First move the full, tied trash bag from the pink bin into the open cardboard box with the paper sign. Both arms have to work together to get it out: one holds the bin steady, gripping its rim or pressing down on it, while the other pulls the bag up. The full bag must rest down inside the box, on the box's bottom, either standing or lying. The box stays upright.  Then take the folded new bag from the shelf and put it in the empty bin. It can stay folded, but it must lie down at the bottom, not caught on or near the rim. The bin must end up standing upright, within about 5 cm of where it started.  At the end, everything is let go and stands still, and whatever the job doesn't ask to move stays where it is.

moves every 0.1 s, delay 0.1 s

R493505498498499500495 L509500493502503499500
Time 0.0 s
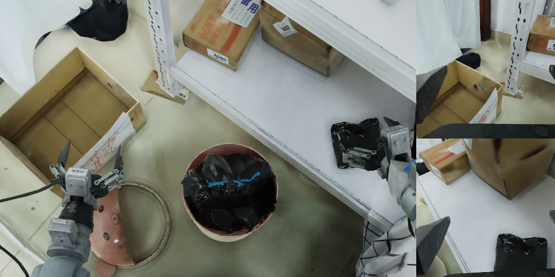C573 R579764338475556579595500530102e619722191 L445767331510526596599499490102e426742169

R486509496497497501495 L517500486503507499500
R473516493494494502483e519482515 L532504471504513498500e479474481
R464523490492493503486e525478523 L544502462507518497500e476468479
R458530486490492502475 L553509458506520497500
R454532485489491503482 L555511461507519497500
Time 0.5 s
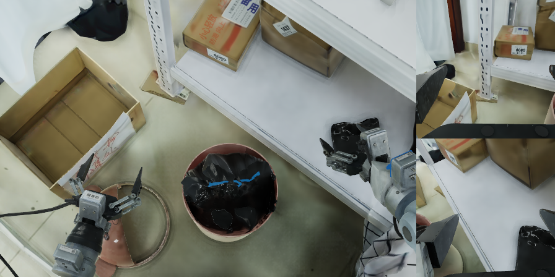C573 R565773334466564569592507539080e625718199 L463766317534514593594497466102e420734163

R452530486490490504474e516493538 L560513467506518497490
R453531486490491503482e515494542 L562517471505517497490
R459530487490492502477 L561515478506515497485
R461526488491492503485 L558517482505513497490
R471518493494494502486e500506526 L544512488503510498491
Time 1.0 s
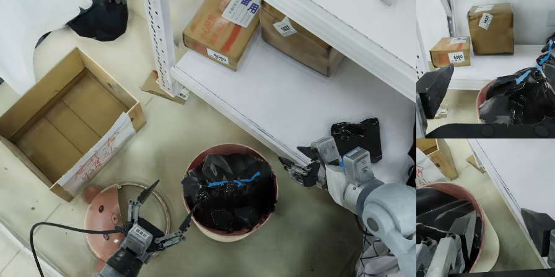C573 R542788327452572550584521550043e630719214 L493773302560501580580498440086e418734164

R481512496496496501493e505497524 L529509492502507499500
R493506499 L513503497502503499500
R499503500 L505502499
hold
hold
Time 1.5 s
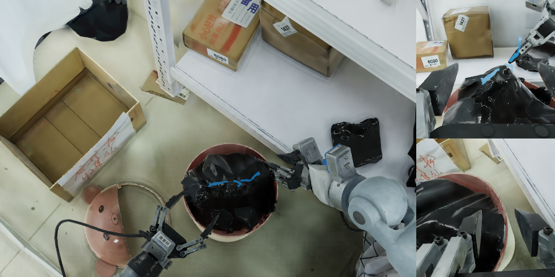C573 R537791326449573546582524552037e630720221 L500775300565499576576499435082e420739168

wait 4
R499506501 L504505505
R497511502 L508510510
R495517503499501501494e500500512 L514516517500500500491
R494519503500500501494e502499515 L519520522500500500490
R498519502500500499494 L519516522499500500486
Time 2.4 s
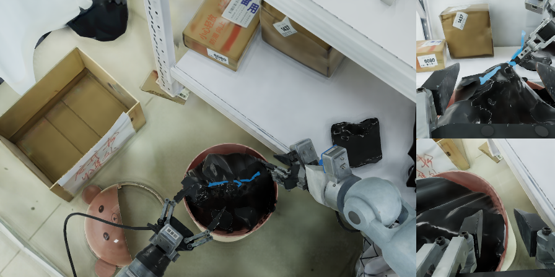C573 R536796327449573546582524552034e629721223 L505779305565498576576499435077e424743172

R497516501 L516512519499500500490e500516523
R496513503e500500511 L514506518500500500486e496514523
R497513503e502497513 L515505518500501500490
R499513501 L513503516500500500489
R498514499 L511502514500500500493
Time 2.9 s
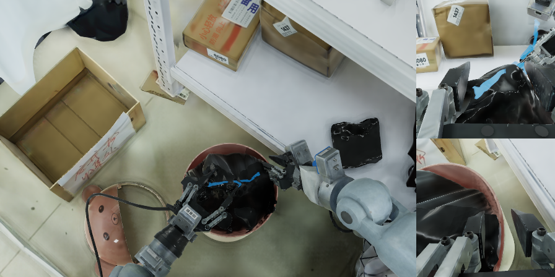C573 R535804328450573547582523552029e629722228 L514783315565498576576499435055e427752182

R497508499499499500471 L506502508500500500460e494504511
R498502499500499500471e501498505 L501501503500500500460e491501507
R499500500500500500483e502497504 L500502499500500501460
R498499500 L499502500499499501474
R498499500 L498502500499499500476
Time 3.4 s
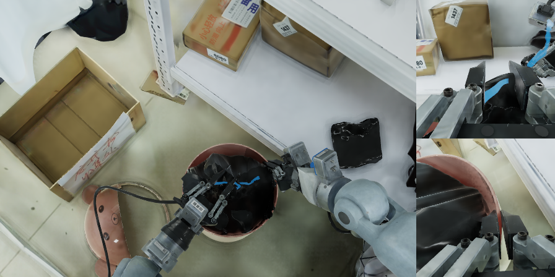C573 R535806328450574546582523552006e629722229 L516783317565498576576499435025e427754186

R498499500 L498501500500500500477
L499501500500500500477
hold
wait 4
L499490500
L500479500
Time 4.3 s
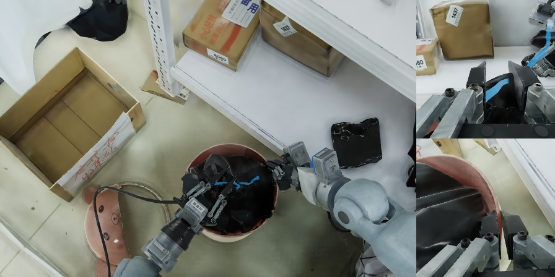C573 R534806328450574546582524552006e629722229 L516783317565499576576499435024e426753185

L500454500501502499490
L502433500502503498490e480493499
L499421501503503498490e479493501
L500418501504503498490
L497417502504503497490
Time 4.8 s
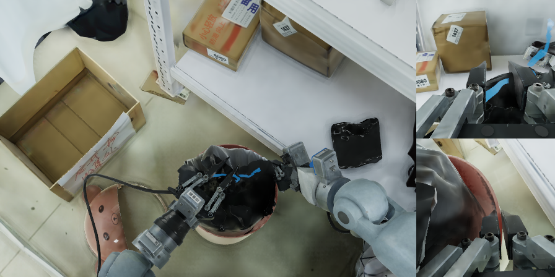C573 R534806328450574546582524552006e629722229 L515762317568501574574498432024e420751185

L494417502504503496490
L492420502505503496490
L493424501505503497490
L495441501504503498490
L497455500504502498490
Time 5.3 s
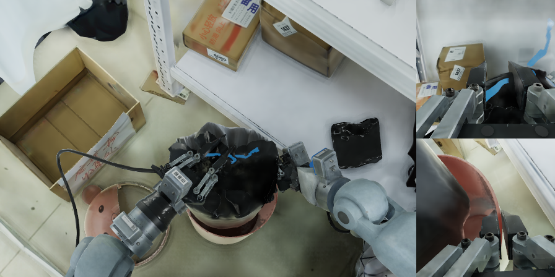C573 R534806328450574546582524552006e629722229 L511729319571497570570496429024e416751189

L499476499503501498490
L500487499
L501493499
L501494499
L501493499
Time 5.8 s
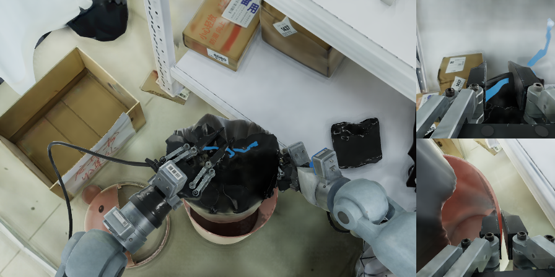C573 R534806328450574546582524552006e629722229 L511722319572495569569497428024e415752192

L501493499
L501494499
L501496499
L501498499
hold
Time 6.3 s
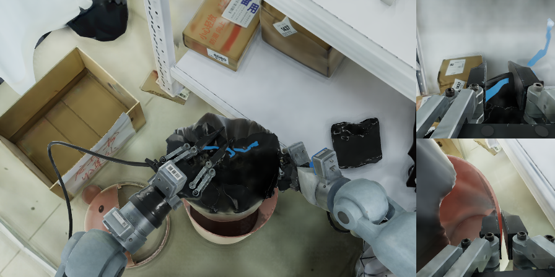C573 R534806328450574546582524552006e629722229 L511720319572494569569497428024e415752192

hold
hold
R500500500500500500521 L490500505499496500490
R500500500500500500521 L480500510499493500490
R502493499500500500517 L461501518499487501490
R504486497500500500506e510481505 L448502524499482501490
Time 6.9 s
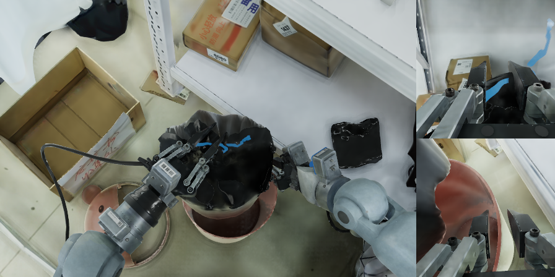C573 R534804328449573546582524552025e630719229 L503720323565494576576497435024e417752190

R506472495e515470506 L440503527499480501490
R506462494 L438503528499479501490
R507464498501498499500 L436502529499478501490
R510472501501496498500 L437502528499479501490
R512485502503489494500 L437503528500479501490
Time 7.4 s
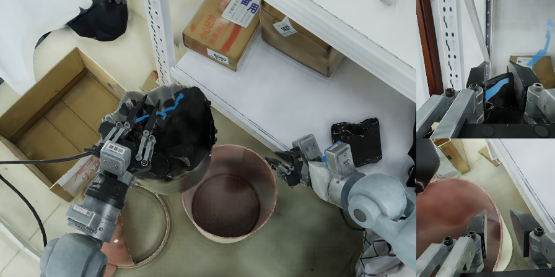C573 R538789327449573545581523554026e636707231 L472721338532496595595497467024e424753187

R512490506508482491500 L436503529500478501490e505509516
R515496508508480489500e504483513 L437503529499479500490e500511523
R518500510508479489500e503486513 L439502528499480501490
R520501512509479489500 L437502529499479501490
R521502513509479489500 L436502529499479501490e500513538
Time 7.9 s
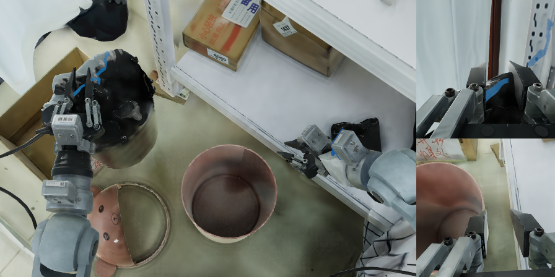C573 R543785331447576538559501581026e638700236 L444722351498497600600497502024e428758195

R520501513508479489500 L436502529500478501490e493510543
R520501514508480489500 L438503529499479502490
R518501513509479489500 L449513526499480501490
R518501512509479489500 L454520521499480501490
R519502512508479490500 L470540516498489500490e486498513
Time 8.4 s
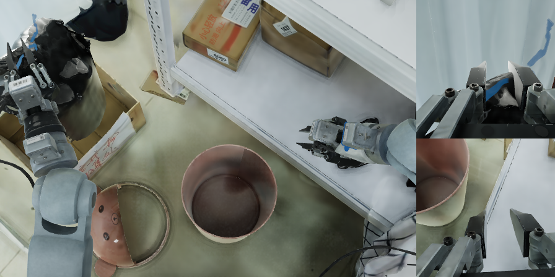C573 R553784337449581530520477595026e637699241 L414724365461498592592499539024e431763213

R519502511508479490500 L479550512e471493496
R520503511509479489495 L488565505
R519503510509479490495 L495572500
R529506511502488487491 L499576499
R540508514497497484493 L498576499e492497496
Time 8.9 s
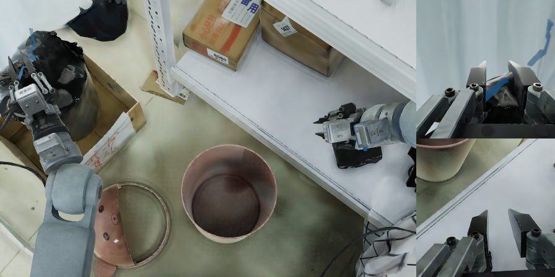C573 R566785342459588523474465590020e636701247 L407754369455497589589498545024e427762213

R547510515493504482489 L498568500e489497501
R554514513490508480492 L498559500
R550514510491509482493 L497540500
R546513508492508484500 L498529500
R533511505494506489494 L499520501e492498506
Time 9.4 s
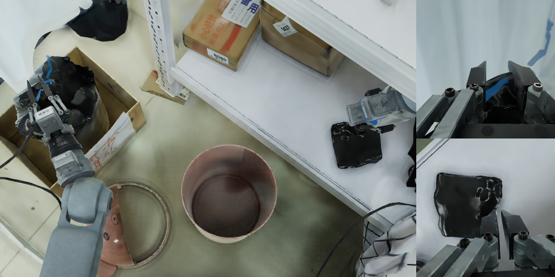C573 R591790347492599511475487596004e632704256 L407779368455499589589498545024e426762213

R521508504496504493500 L499518501e489498506
R511505501497502496500 L498510501
R503503500 L497504500
R500503499 L497500500
R500503499 L497501500
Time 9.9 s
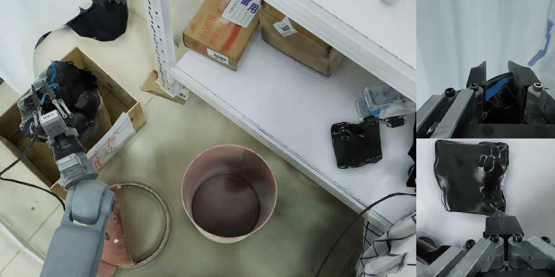C573 R596792348498600507478492597000e630705260 L407783369455499589589498545024e425762215

R500503499 L497501500
R500502499
hold
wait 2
R500508499 L500500499500500500523
R500516498 L500500500500500500523
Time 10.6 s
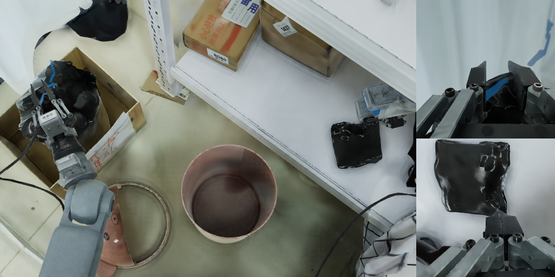C573 R597793348499600507478492597000e630706261 L407783369455499589589499545026e424761215

R500527497 L500500500500500500529
R500534497 L501501500500500500516e492498501
R500530496e498503502 L505499491500500500510e491496493
R501522497e499499503 L512496482
R501513500 L521491465500501500505
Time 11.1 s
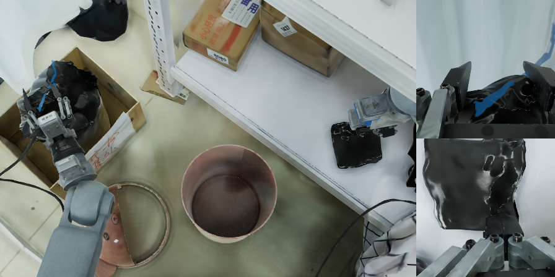C573 R596806347499600507478493597000e628709261 L407782367454498589589499546056e422760213

R501511500 L526485454
R492508495 L527476453
R483505489 L525468456
R473503484 L519472468
R470504481 L514481478
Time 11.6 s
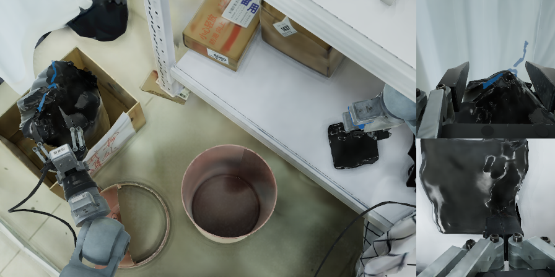C573 R593808346499600508479492598000e628709261 L417772346455498589589500545060e422756195

R468504479 L507491490
R467503479 L503498496
R467503479 L501501499
R467503479e499500503 L501501499e493498502
R472503481e499499504 L501501499e493498502
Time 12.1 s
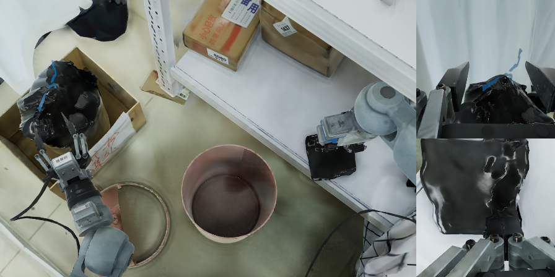C573 R577808338499600509480492598000e628710261 L419768342455498589589500545060e421754191

R476502484 L502501500
R485497489500500501514
R493492493501500501506
R499480496504502501511
R500469498507504501507
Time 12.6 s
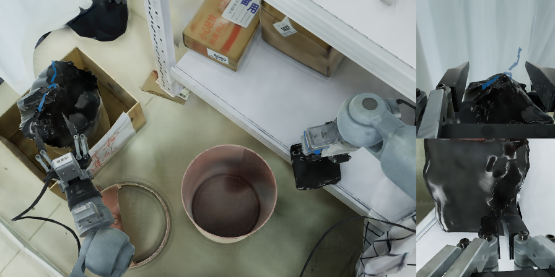C573 R571805334499599510481490598007e629708259 L420768342455498589589499545060e420754191

R496473494510504501520
R493482489512504501516
R491490479513505501531
R490491475515506502524
R488494470515506502536
